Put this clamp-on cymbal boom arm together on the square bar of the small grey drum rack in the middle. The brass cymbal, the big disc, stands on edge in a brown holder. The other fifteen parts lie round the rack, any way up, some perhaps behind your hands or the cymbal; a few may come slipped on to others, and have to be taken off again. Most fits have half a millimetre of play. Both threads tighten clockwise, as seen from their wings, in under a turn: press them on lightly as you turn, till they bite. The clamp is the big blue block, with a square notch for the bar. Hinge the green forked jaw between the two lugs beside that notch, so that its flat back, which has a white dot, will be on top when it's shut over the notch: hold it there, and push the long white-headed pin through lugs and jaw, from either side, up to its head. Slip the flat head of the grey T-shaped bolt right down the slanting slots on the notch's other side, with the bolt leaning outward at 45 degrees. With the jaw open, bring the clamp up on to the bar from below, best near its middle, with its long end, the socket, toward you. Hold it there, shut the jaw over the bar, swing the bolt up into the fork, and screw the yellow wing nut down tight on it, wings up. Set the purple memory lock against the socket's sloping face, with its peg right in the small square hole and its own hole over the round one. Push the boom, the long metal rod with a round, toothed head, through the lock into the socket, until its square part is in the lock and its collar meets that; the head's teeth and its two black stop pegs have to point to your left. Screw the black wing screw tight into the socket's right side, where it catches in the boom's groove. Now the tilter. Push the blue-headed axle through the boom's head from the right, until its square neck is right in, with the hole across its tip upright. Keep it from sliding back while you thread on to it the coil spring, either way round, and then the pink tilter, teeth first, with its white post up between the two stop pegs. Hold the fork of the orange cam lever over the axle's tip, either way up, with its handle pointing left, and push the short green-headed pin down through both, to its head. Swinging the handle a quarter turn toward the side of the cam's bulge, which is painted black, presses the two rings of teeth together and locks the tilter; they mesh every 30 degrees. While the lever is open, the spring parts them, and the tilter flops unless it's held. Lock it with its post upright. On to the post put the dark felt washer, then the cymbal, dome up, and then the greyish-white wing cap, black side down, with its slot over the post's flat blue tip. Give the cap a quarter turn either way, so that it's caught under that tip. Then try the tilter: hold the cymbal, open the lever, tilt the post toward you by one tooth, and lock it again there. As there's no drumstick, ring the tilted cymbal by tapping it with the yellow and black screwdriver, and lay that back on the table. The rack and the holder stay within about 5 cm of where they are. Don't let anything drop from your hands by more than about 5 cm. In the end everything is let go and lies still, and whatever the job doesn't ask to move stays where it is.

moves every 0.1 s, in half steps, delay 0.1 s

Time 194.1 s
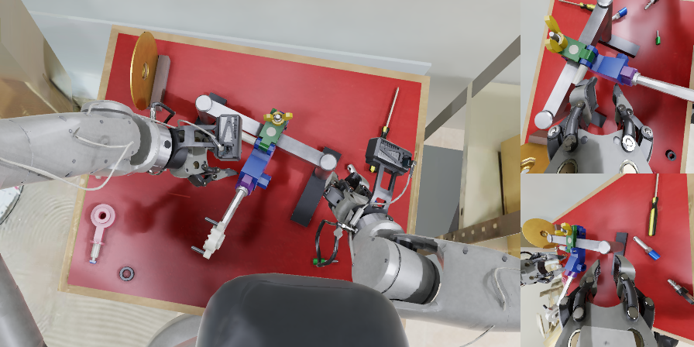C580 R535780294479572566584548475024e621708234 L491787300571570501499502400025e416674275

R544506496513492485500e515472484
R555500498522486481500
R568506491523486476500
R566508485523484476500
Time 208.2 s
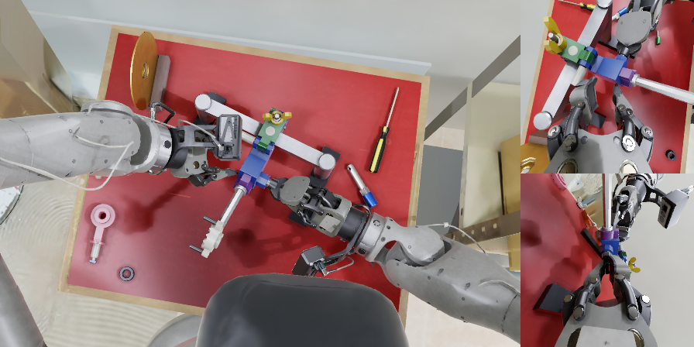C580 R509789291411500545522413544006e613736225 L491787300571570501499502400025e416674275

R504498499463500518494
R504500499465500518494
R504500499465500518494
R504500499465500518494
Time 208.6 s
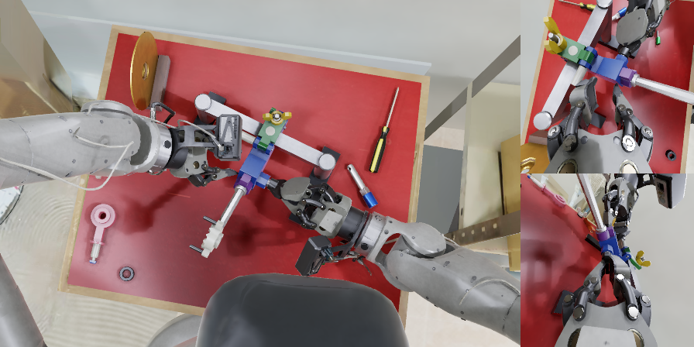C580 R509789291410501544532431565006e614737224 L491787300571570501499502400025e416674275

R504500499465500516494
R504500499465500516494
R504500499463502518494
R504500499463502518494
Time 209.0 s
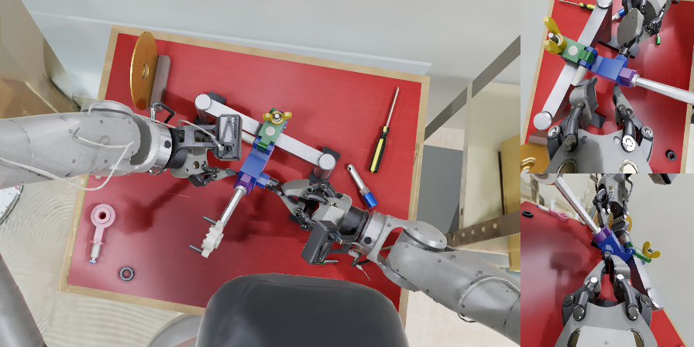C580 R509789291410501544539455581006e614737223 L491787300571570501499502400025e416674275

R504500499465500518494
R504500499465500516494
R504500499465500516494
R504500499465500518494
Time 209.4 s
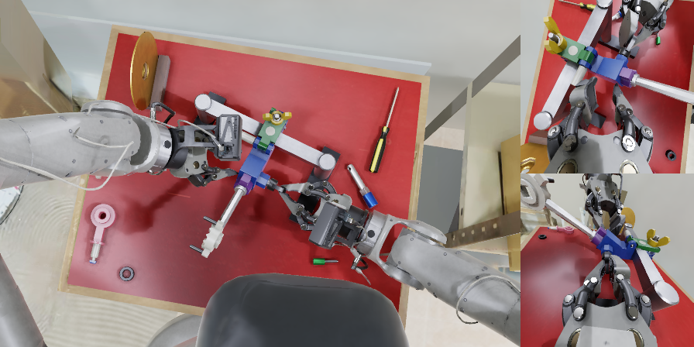C580 R509789290410502544543483589006e614738222 L491787300571570501499502400025e416674275

R504500499465502518494e499508488
R502500502465502518494e499508488
R504500501463502518494
R504502501463500517494
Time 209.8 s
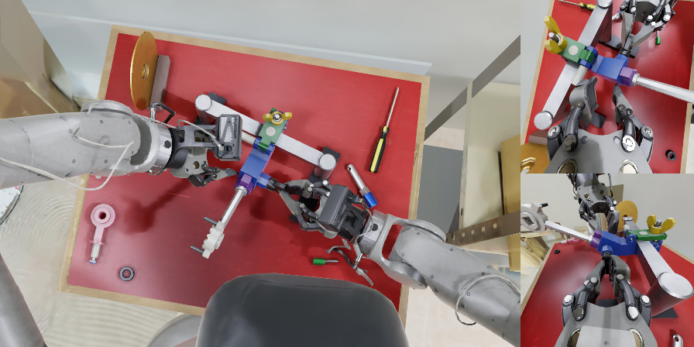C580 R509789290410501544544513589006e614739221 L491787300571570501499502400025e416674275

R502500502479500509494
hold
hold
hold
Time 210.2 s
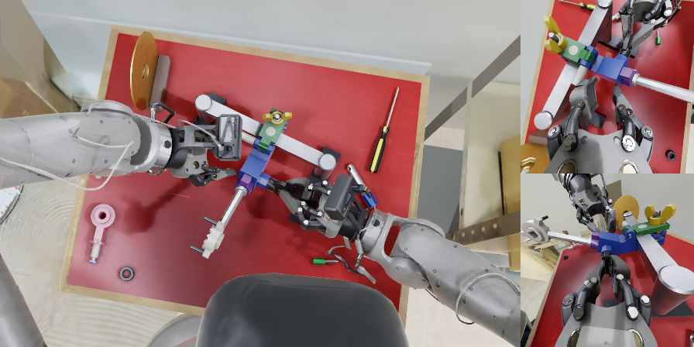C580 R509788290410502543542526587006e614739221 L491787300571570501499502400025e416674275

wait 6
R502502500485500507494
R502502500471500515494
R502502502465500518494
R500502502465500518494
R498502502465500516494
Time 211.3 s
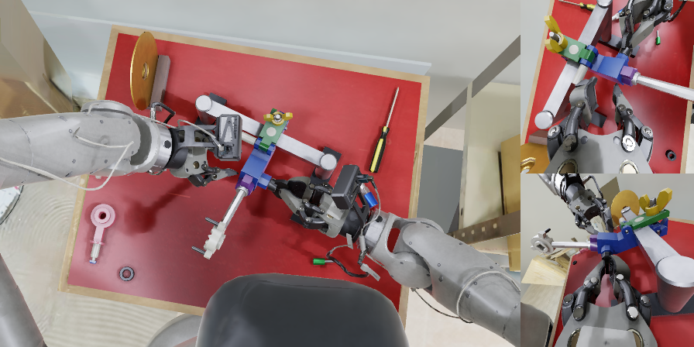C580 R509788290410501543538548579006e614739221 L491787300571570501499502400025e416674275

R498502500465500516494
R498500500465500516494
R498502500465500518494
R498502500465502518494
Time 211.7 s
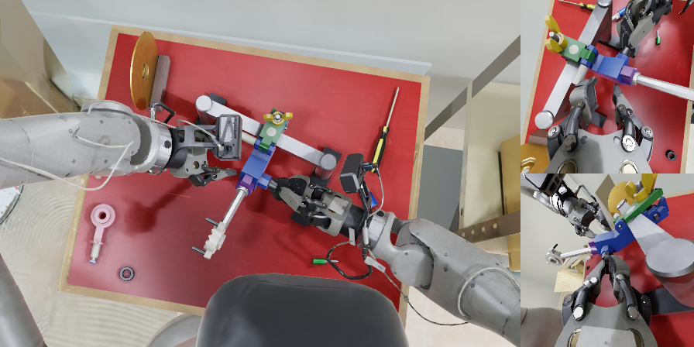C580 R509788290410501543531571563006e614739221 L491787300571570501499502400025e416674275

R498502502465502516494
R498502500465500516494
R500502500465502516494e499506494
R500502502465504516494e498508490
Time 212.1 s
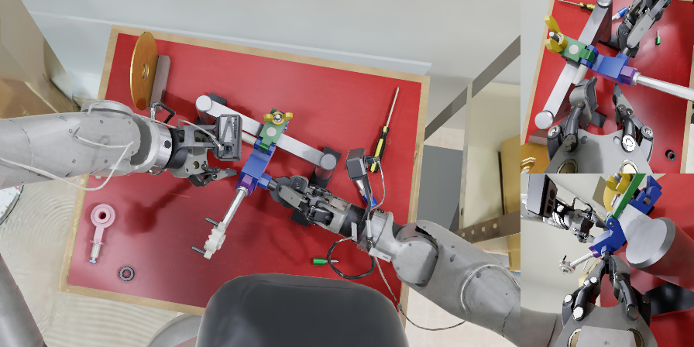C580 R509788290410501543521589541006e613739221 L491787300571570501499502400025e416674275

R500502502463504518494
R500502502465504516494
R500502502465506516494
R500502502465506516494
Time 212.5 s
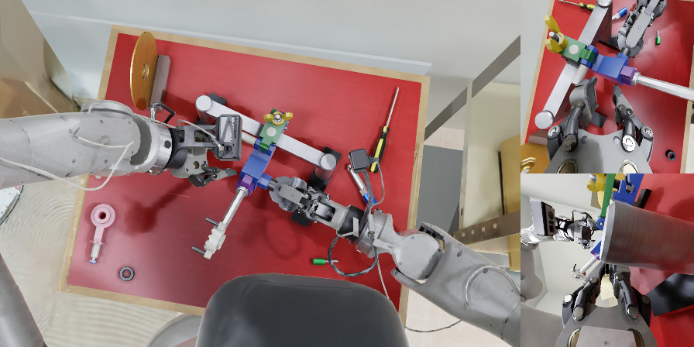C580 R509788290411502545510598516006e613739220 L491787300571570501499502400025e416674275

R500502502465508516494
R500502502464508514494
R500502502463508517493
R500502502463508517493
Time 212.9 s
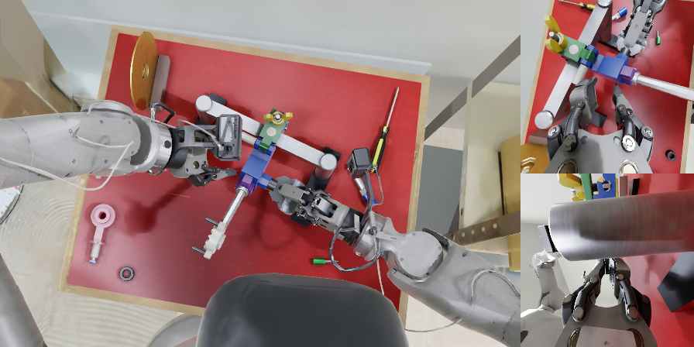C580 R509788290413504549499599489007e614739219 L491787300571570501499502400025e416674275

R500502502465508516493
R498502500464508514493
R498502500462508515493e500508482
R500502500477504509493e498510484
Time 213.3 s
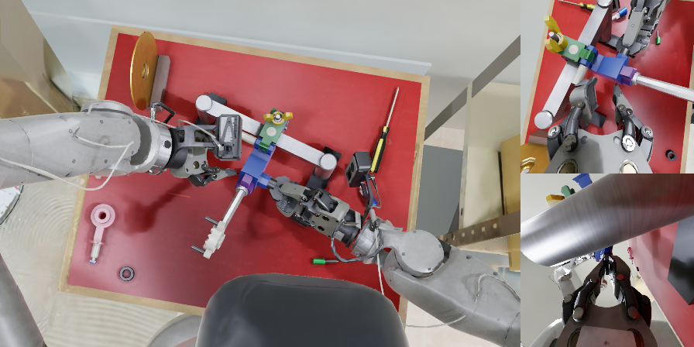C580 R509788291415508552487592464008e615739218 L491787300571570501499502400025e416674275

R500502500493502506492
R500502500498500502491
R500502500498500500491
hold
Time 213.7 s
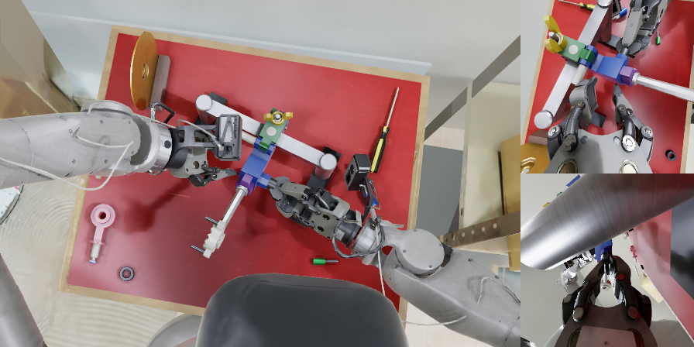C580 R509788291415508552484590459009e615740216 L491787300571570501499502400025e416674275

hold
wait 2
R500502500500502500514
R500502500500502500514
R498500500500500500511
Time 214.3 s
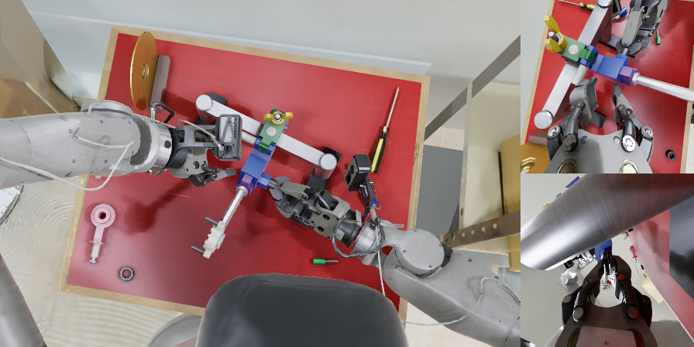C580 R509789291415509552484589458015e615740216 L491787300571570501499502400025e416674275

hold
hold
hold
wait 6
R511498493503498487510 L491472504500498500510
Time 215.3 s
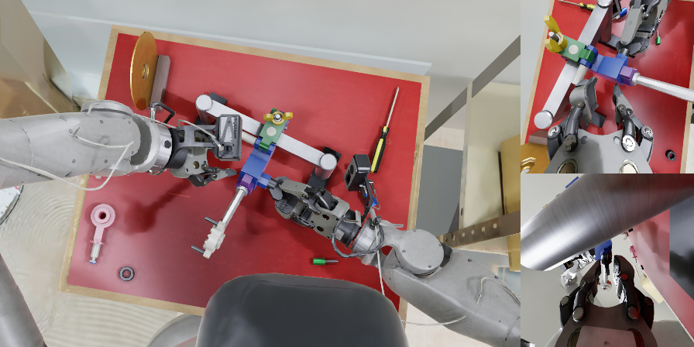C580 R509788291415509552484589458021e615740216 L491787300571570501499502400025e415673274

R520496487504498472510 L484444510498494502510
R520496489503500477507 L485448514500494500506
R516494490505496478500 L470464521500486502500e461478472
R516498490506494472500 L446474526497474505500
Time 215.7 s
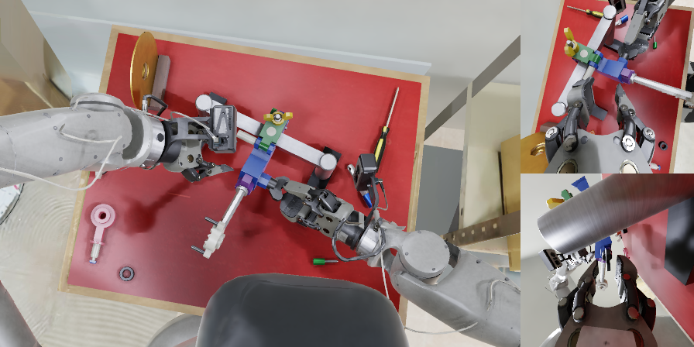C580 R511788289416520551498592461031e619735215 L488779302570571503503501400034e412668271

R515494495507496478500 L453476527498474502500
R511492493508496480500 L449486528498476502500
R510498492509494475500 L440496532497474503500
R511492493511494477500 L438500534497474505500
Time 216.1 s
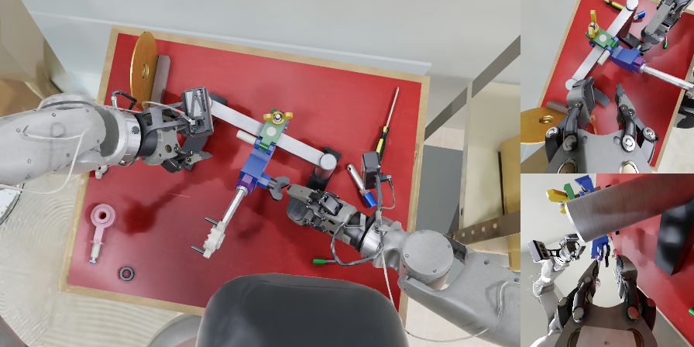C580 R513787288419531550515593466031e622731215 L478776307567573514520500402034e404666265

R513494495511494477500 L438500534499472504500e461506472
R515496495511494477500 L435498537499470504500e456508469
R516496497510494479500 L441498532498474502500
R520498498512494479500 L440498534498474502500
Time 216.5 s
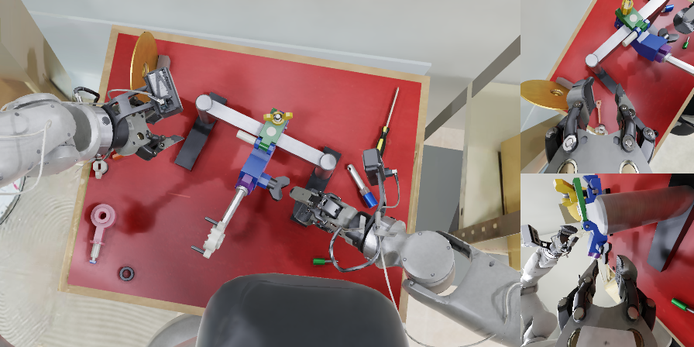C580 R515786287422540549532592475031e624727215 L465776314561575525539499408034e397666260

R524500499513492477500 L435500537497470505500
R524502499514494479500 L436500535497472505500
R524500499514492480500 L438498534499474504500e472510476
R528502498514492479500 L432498536499472504500e470514474
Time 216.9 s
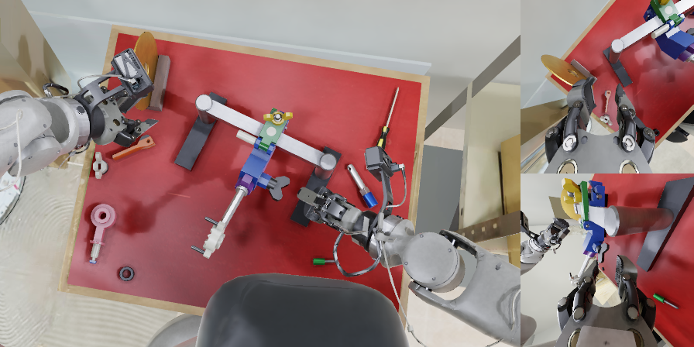C580 R519786287426547549546588487031e626724214 L453776320553578534555499417034e394666256

R527502500512494479500 L440496534498472502500
R526502498512492481500 L442508535498474502500
R526502498514492479500 L440524532499472504500
R527504500514494479500e507492486 L441530528497474505500
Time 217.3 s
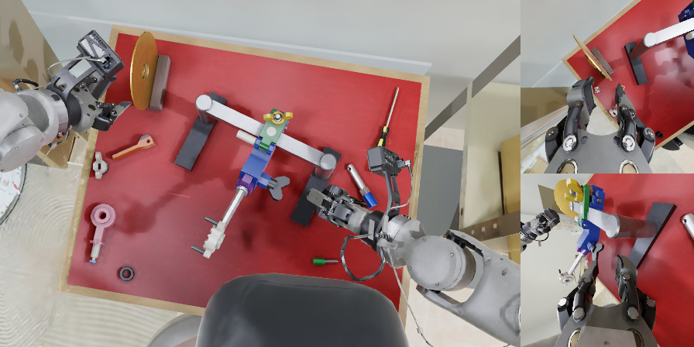C580 R524786287431552550559580498031e627721213 L441777327543579543570500429034e390668254

R522502499513492483500e507494486 L466548514497484503500
R524504497513492483500 L484566510498490502500e503544524
R526504498512494481500 L494578499498494500500e506552527
R518502498508496488500 L496552499
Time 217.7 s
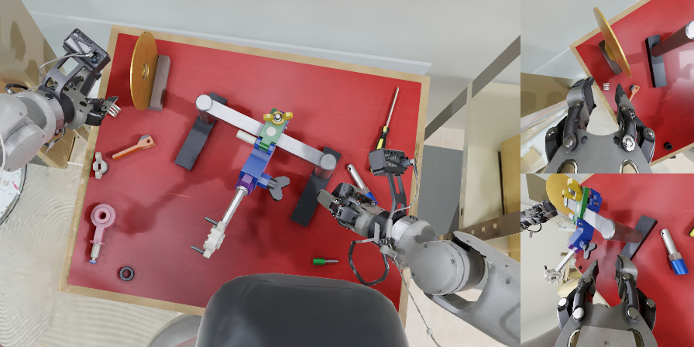C580 R529787288435556551570571510031e628719211 L435787331537581546578500437034e391674257

R518506498509496486500 L497554497498496500500
R524510497512494481500 L500564502
R524508497512492481500 L499572496498498502500
R530512497515490476500 L497542497
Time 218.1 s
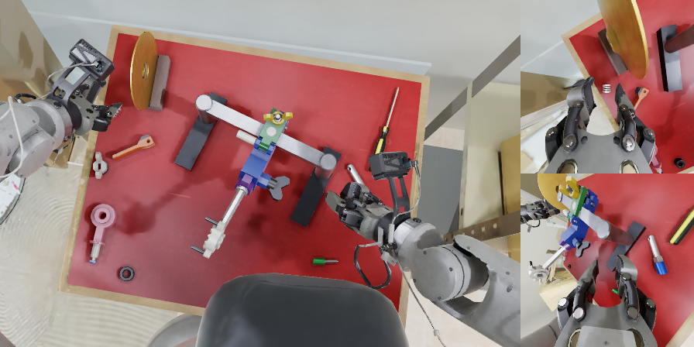C580 R533788288440559554577561518031e629718210 L434799331536581547579500439034e393681261

R536516498518490471500 L502512500e498514498
R538522498520490469500 Le493506495
R536524498520488469500
R536526496518488471500
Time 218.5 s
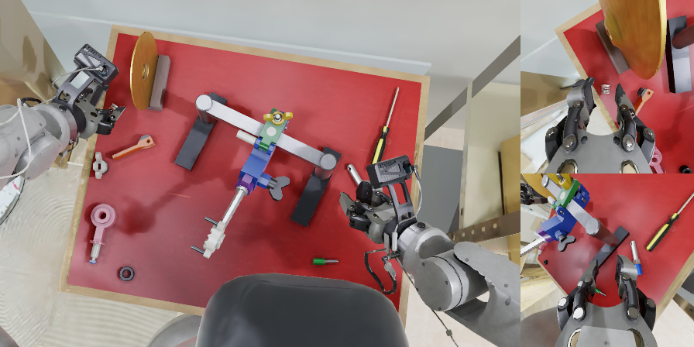C580 R540791288448563558585540533031e630716209 L435802330535581547579501439034e394684263

R538528498520490471500
R538530498518490471500
R534526496515492474500
R528520498512494481500
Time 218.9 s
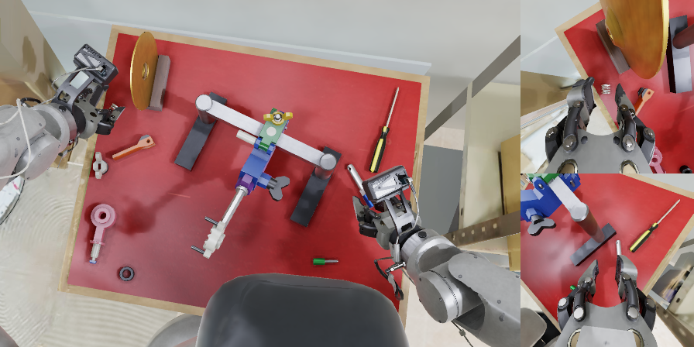C580 R546796288456564563588517544031e630716208 L435802330535581547579501439034e394684263

R518518496508496488500
R514520497504498491500
R511520495503498493500
R507518496503498493500
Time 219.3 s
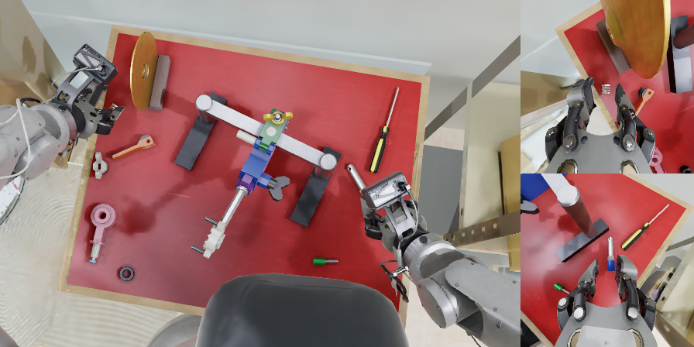C580 R550799289460564566588506548031e630716208 L435802330535581547580501439034e394684263

R507516496503498493500
R505516497503498495500
R507516496503498495500
R503512497
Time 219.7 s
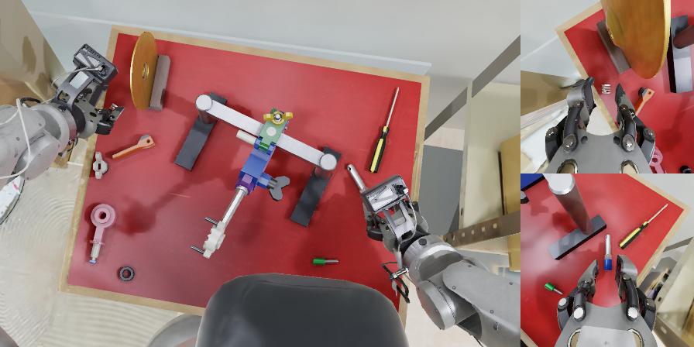C580 R551801289461563567587501549031e630717209 L435802331535581547580501439034e394684263

R501506496
R499502496
R501502496
R501502496
R501502496
R501502496
R501502496
R500502498
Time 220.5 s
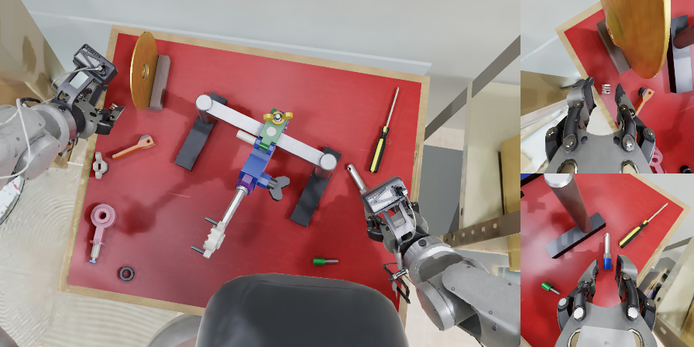C580 R552802288462564567587500550031e630717209 L435802331535581547580501439034e394684263

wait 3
R500512500 L500510498
R500522500 L500520498
R500518498 L502516498
R500516498500502500500 L504514499
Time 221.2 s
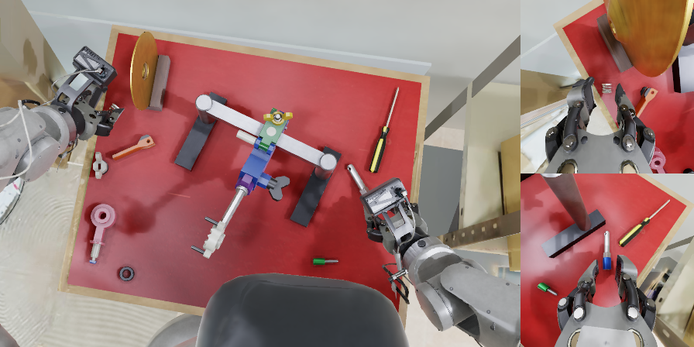C580 R552804288462564567587500549031e629718209 L434805330535581547580501440034e394686263

R498516500 L502514502
R500520498 L504516499
R500512498 L504508501
R500510500 L506508501
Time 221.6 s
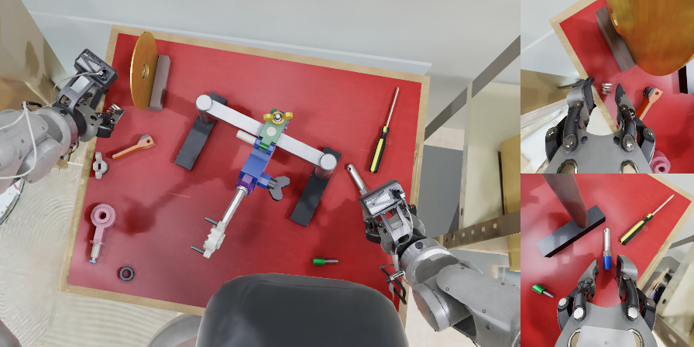C580 R552807288462563568587500549031e629719210 L434807330534581547580501440034e395687264

R498512500 L504510501
R500516500 L504514499
R500516498 L504512499
R498508498 L506506499
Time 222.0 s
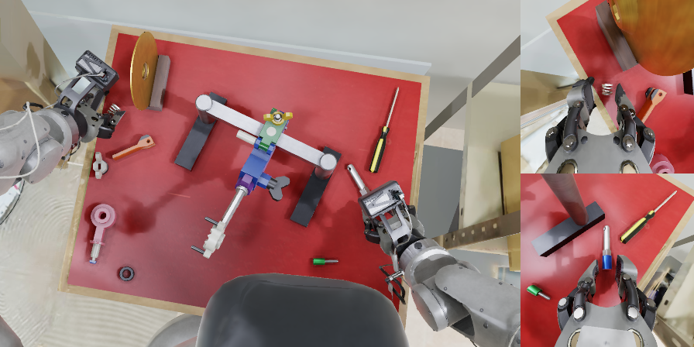C580 R552809288462563568587500549031e628720211 L434809330534581547580501440034e396689265

R498506498 L506502501
R500506498 L506498501
R502506498 L504498501
R502506498 L504498501
R502506498 L504498501
R502506498 L504498501
R502506498 L504498501
R502506498 L504500501
R502506498
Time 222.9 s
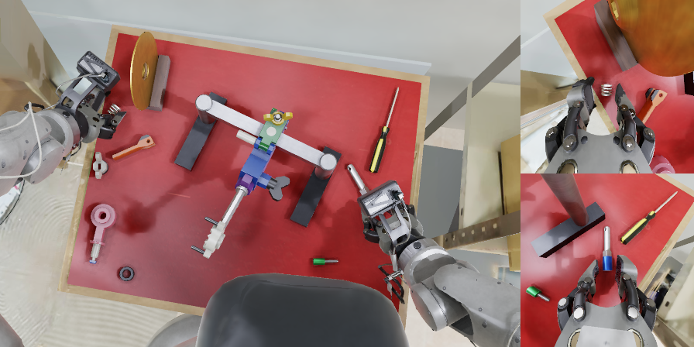C580 R551809289462563568587500549031e628721211 L434810330535581547580501439034e396689265

R502506498
R502506498
R502506498
R502506498498500500468 L500500500500500500466
R502506498498500500468 L500500500500500500466
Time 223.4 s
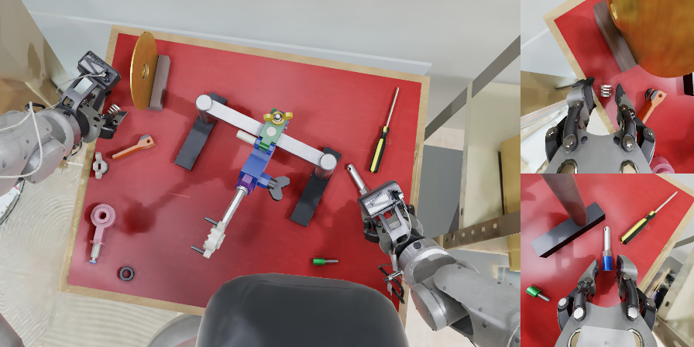C580 R551809289462563568587500549025e628721211 L434810330535581547580501439028e397689265

R501506496496500499480 L500500500500500500479
R501506496496500499482 L500500500500500500483
R501506496498500500482 L500500500500500500483
R501504496498500500482 L500500500500500500483
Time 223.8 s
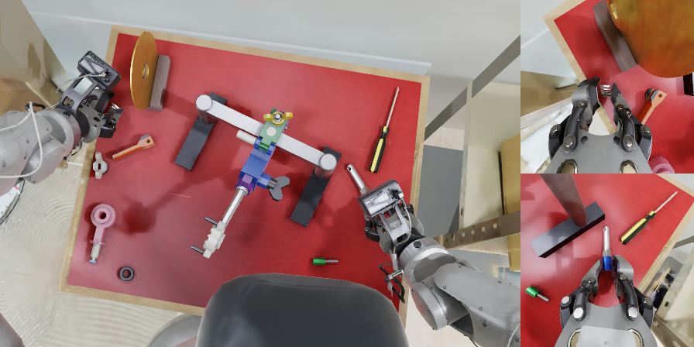C580 R551809289462563568587500549018e628721211 L434810330535581547580501439018e397689265

R501506496
R501506496
R501506496
R501506496
R501506496
R501504496
R501504496
R501504496
R501504496
R501504496
R501504496
R501504496
R501504496
R495480489496500501490 L505476493502504502490
R489458480495498503490 L507452486506508501490
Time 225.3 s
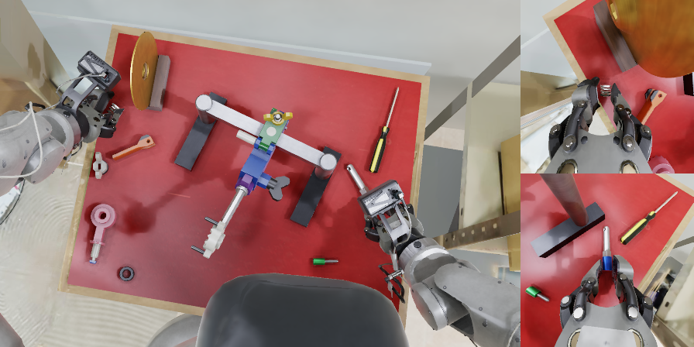C580 R551809288462564567587501549018e628720211 L435809330535581547579501439018e396689265

R475450469494492508490 L510454479513514501490
R466456458492488512490 L510472473515516505490
R460462451493488514490 L515482466515518505490
R479476470495494507490 L510488479509512502490
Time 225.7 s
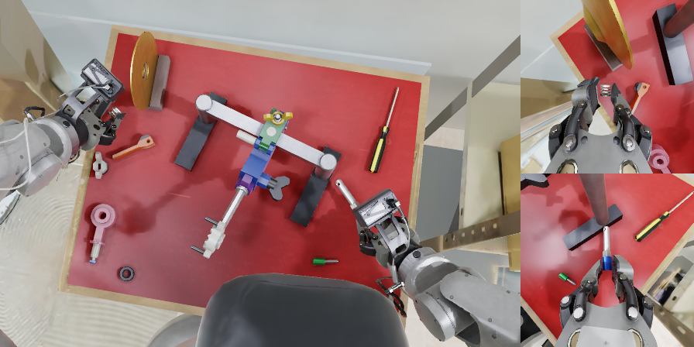C580 R545802280454565560584509554018e630716207 L437802326538577550572509431018e393684261

R475476471494492508490 L508490480509512502490
R463468463490488512490 L513484475513516503490e479498478
R455460455489486515490 L515482466515518503490e476498475
R476472477496492509490 L508488480508510500490
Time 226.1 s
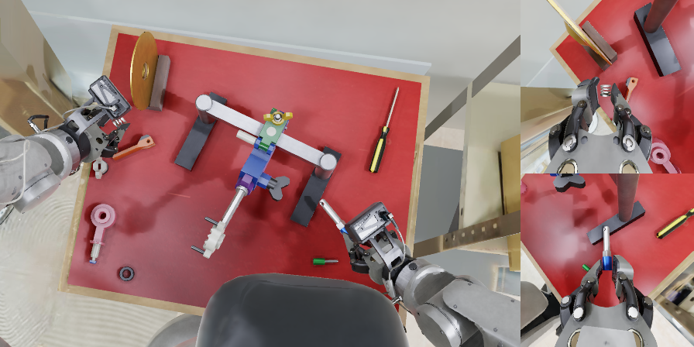C580 R538797271445565551578519559018e631714204 L440799321542574552564517425018e390682258

R473470479494490510490 L510488479511512502490
R461464472490486512490 L514482472515518505490
R455458471491486514490 L517482465515520503490
R455456473489486517490 L517480467517520502490
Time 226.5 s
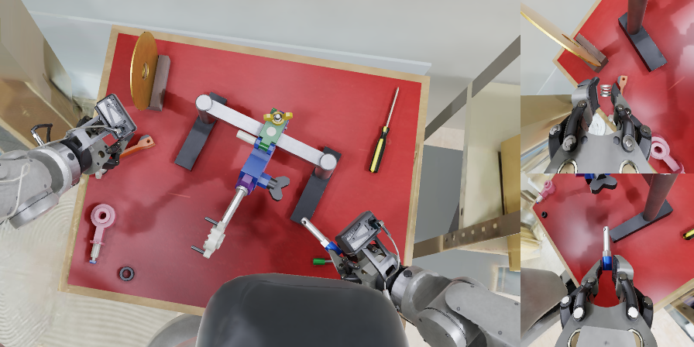C580 R531792264435564541571530564018e632712203 L443796317547570554555525420018e388681256

R451454472487484517490 L516480464517522504490
R459458481491486514490 L515484466513518503490
R454456486491484516490 L515482468515518505490
R447452485488482519490 L520478463520522506490
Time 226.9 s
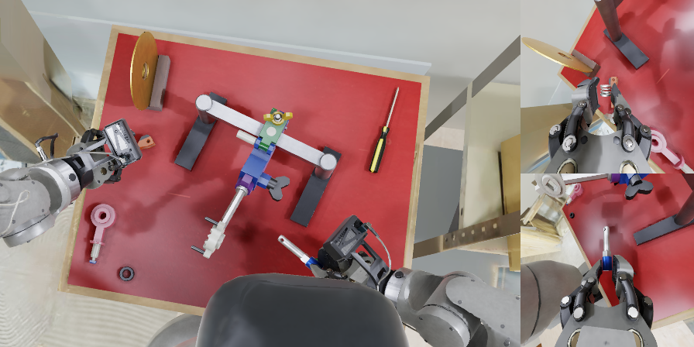C580 R522785257425560527559544567018e632712205 L446792310553565555542536417018e386679253

R459460493493486514490 L517482467515518503490e487498480
R459460501491484514490 L515482468515520503490e485498481
R449452503486480520490 L518476463519524504490
R461462511493486514490e486522528 L516482470513516503490
